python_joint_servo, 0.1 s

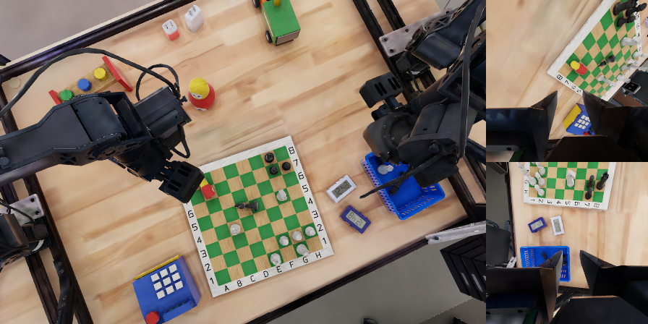R joints 32 72 60 -63 -1 31, -134 -250 151, -14 22 -97, 99 2 -13, 27. L joints 7 102 75 -61 22 -30, -27 130 103, -38 -8 -92, -74 -58 35, 40. Camera -115 16 704, 10 -5 -99, -42 -91 0
right.servo_j([0.554, 1.261, 1.047, -1.102, -0.015, 0.546])
right.gripper.move(0.027)
left.servo_j([0.124, 1.784, 1.308, -1.067, 0.390, -0.521])
left.gripper.move(0.040)

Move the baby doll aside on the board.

left.servo_j([0.158, 1.841, 1.351, -1.075, 0.435, -0.647])
